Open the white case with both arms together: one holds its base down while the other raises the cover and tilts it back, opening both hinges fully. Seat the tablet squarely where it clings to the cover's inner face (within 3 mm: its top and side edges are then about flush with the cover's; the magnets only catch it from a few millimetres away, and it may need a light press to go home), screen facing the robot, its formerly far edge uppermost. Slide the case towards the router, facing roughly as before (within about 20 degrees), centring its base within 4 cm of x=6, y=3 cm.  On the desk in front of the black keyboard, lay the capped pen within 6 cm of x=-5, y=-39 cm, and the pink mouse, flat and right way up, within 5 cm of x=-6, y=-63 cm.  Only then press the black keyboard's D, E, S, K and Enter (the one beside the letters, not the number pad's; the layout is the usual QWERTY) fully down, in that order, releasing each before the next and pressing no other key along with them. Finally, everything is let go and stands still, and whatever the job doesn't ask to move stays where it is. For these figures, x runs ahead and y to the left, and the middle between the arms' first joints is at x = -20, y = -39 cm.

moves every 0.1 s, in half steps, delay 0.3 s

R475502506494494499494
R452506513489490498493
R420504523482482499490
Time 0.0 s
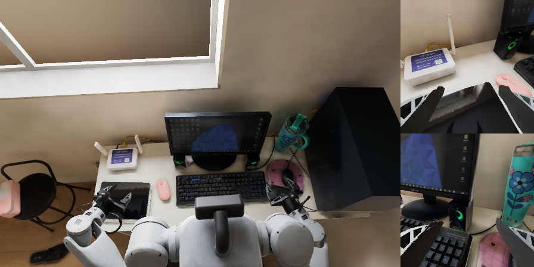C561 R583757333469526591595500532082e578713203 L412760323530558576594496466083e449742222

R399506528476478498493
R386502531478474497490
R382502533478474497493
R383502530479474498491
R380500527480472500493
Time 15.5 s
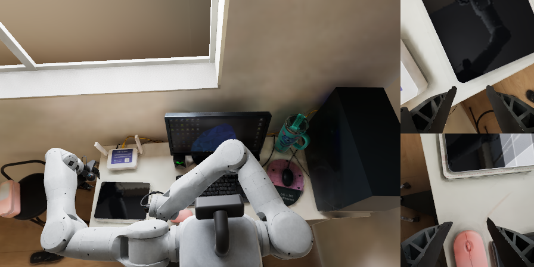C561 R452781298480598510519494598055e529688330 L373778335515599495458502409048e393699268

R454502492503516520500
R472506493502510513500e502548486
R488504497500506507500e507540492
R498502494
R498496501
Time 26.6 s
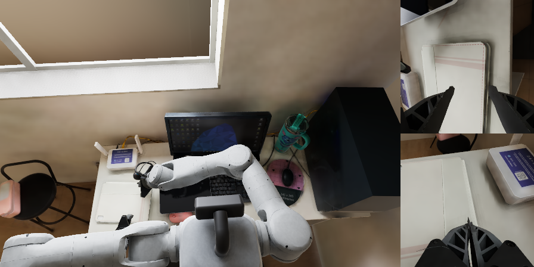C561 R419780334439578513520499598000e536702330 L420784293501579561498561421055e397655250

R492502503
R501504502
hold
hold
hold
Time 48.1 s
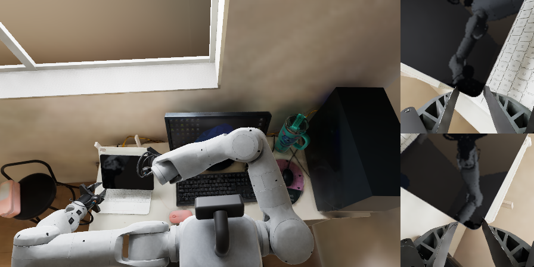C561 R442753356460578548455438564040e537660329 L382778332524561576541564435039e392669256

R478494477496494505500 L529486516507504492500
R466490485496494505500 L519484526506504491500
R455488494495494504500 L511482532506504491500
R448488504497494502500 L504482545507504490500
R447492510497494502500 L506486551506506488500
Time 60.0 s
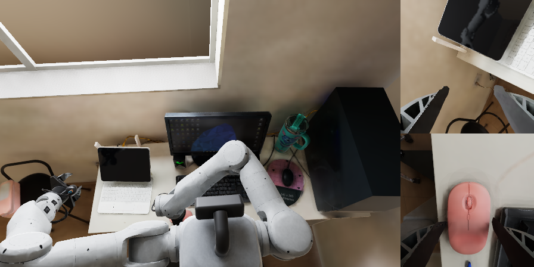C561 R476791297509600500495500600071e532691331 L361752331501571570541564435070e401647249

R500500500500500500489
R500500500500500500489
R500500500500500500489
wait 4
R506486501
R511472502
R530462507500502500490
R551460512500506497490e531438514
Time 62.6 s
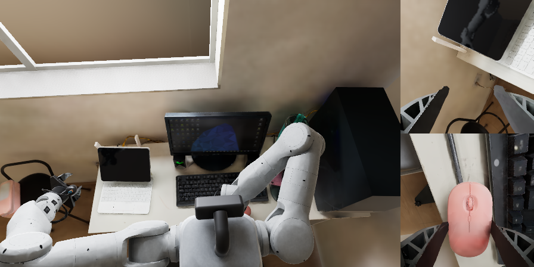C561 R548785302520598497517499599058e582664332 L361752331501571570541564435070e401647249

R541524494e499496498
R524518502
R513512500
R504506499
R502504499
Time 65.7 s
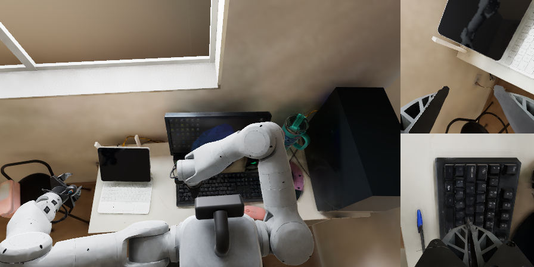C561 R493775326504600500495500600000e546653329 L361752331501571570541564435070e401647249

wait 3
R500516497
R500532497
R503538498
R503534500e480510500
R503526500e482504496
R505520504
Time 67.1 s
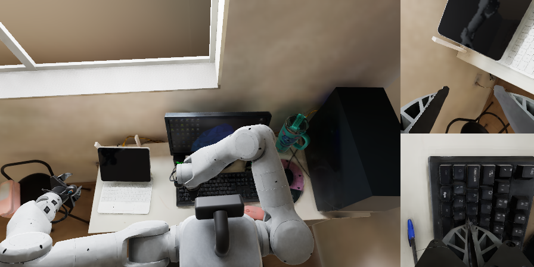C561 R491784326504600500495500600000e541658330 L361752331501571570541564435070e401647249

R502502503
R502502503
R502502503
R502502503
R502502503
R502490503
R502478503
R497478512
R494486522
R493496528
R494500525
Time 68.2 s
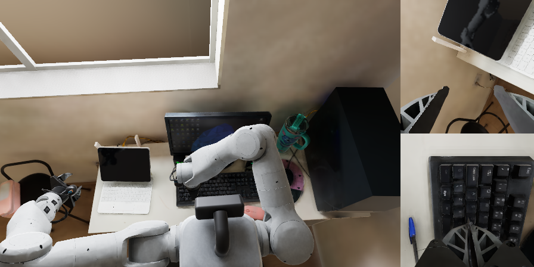C561 R492782326504600500495500600000e541657330 L361752331501571570541564435070e401647249

R500510513
R501516504
R501516502e490504497
R502512503e492500499
R505506504
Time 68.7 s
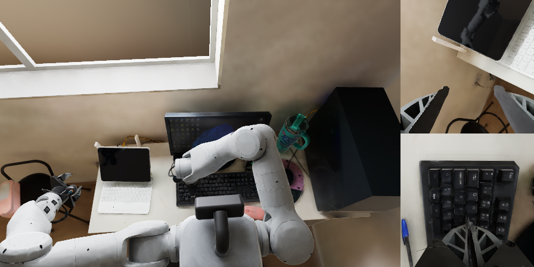C561 R490782330504600500495500600000e541657330 L361752331501571570541564435070e401647249

R504504505
R504504505
R504504505
R504502505
R504502505
R504504505
R504504505
R504490505
R504478505
R494482492
R483494478
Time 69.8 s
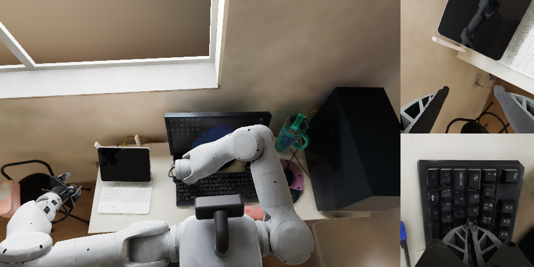C561 R490784330504600500495500600000e540658330 L361752331501571570541564435070e401647249

R484504475
R487508480
R494512489
R498516497
R501514502
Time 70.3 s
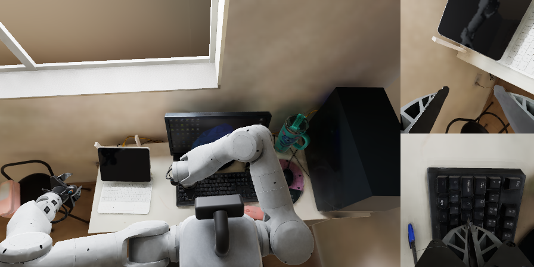C561 R487782327504600500495500600000e538657329 L361752331501571570541564435070e401647249

R502512503
R502508503
R501504502
hold
hold
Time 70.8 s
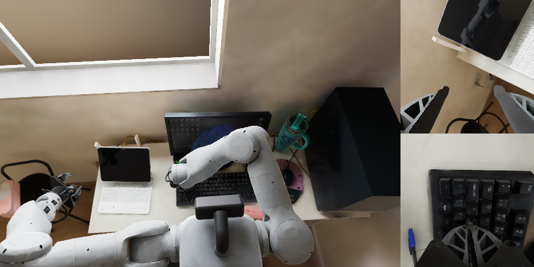C561 R487784326504600500495500600000e537659329 L361752331501571570541564435070e401647249

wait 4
R502490503
R502478503
R515476504
R532482503
R571490504
R602494506
R610500507
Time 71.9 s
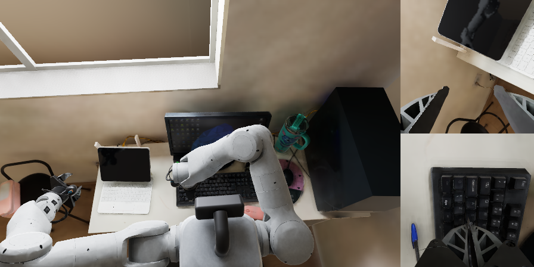C561 R488782326504600500495500600000e538656329 L361752331501571570541564435070e401647249

R605506506
R574510502
R544512499e536506505
R518514501e520512507
R509516498
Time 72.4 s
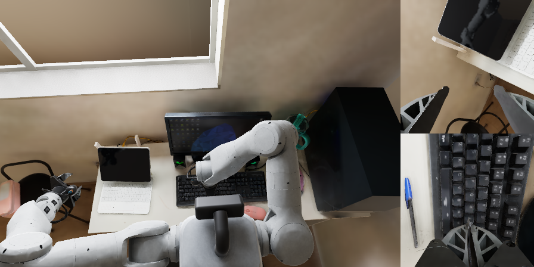C561 R512781327504600500494500600000e555650330 L361752331501571570541564435070e401647249

R503514500
R501512502
R501508502
R503504500
hold
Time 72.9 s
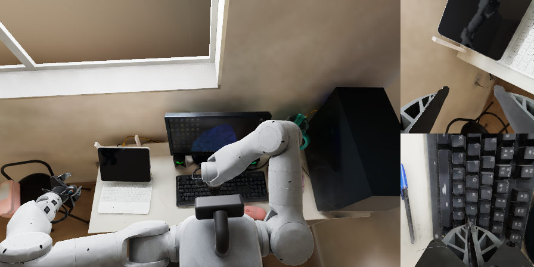C561 R515784327504600500495500600000e558652331 L361752331501571570541564435070e401647249

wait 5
R501490502
R501478502
R515476504
R529482506
R560488510
R585492514
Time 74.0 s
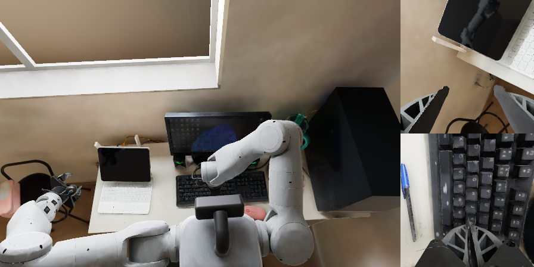C561 R516782327504600500495500600000e560651330 L361752331501571570541564435070e401647249

R594500512e579490486
R590504510e576496485
R562510503
R537510502
R516512501
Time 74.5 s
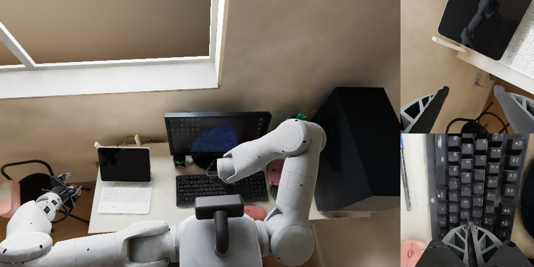C561 R533780330504600501494500600000e572647327 L361752331501571570541564435070e401647249

R507516500
R501516502
R503512500
R503506500
R503502500
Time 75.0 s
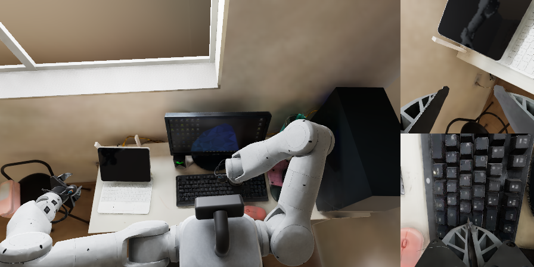C561 R540783331504600500495500600000e578648327 L361752331501571570541564435070e401647249

R501502502
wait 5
R503488500
R503474500
R500452500501502502532
R497438500501502502532
R496414501501500502540
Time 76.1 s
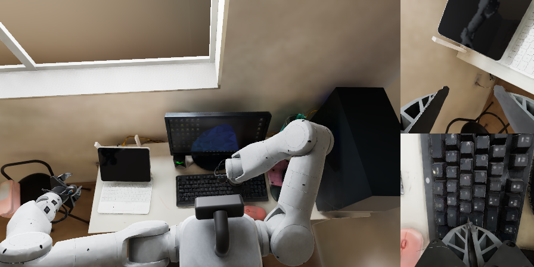C561 R540783331504600500495500600000e578647326 L361752331501571570541564435070e401647249

R493394500501498502536
R492410503503500500530e530450440
R492434503503500500515e523468458
R494468499501500502505
R498490504
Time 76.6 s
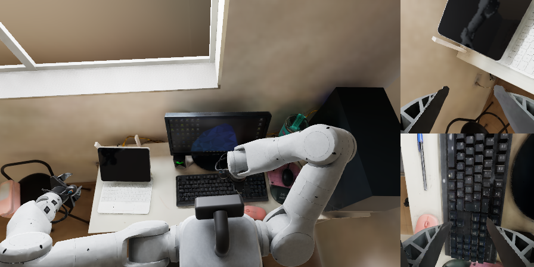C561 R539763330504600499495501600060e583635315 L361752331501571570541564435070e401647249

hold
hold
hold
hold
hold
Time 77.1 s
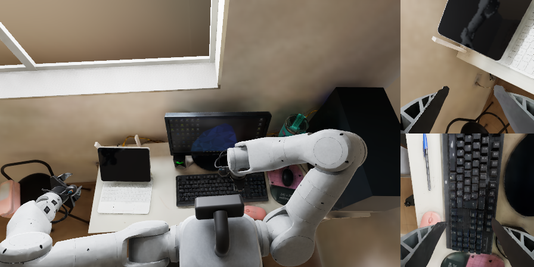C561 R538757330503600500495500600070e585631310 L361752331501571570541564435070e401647249

hold
hold
hold
hold
hold
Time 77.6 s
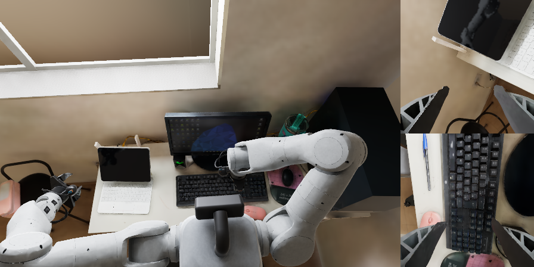C561 R538757330503600500495500600070e585631310 L361752331501571570541564435070e401647249

hold
hold
hold
hold
hold
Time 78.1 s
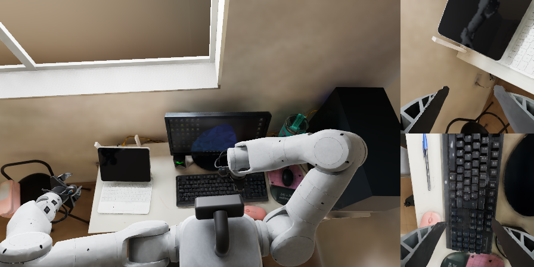C561 R538757330503600500495500600070e585631310 L361752331501571570541564435070e401647249

done
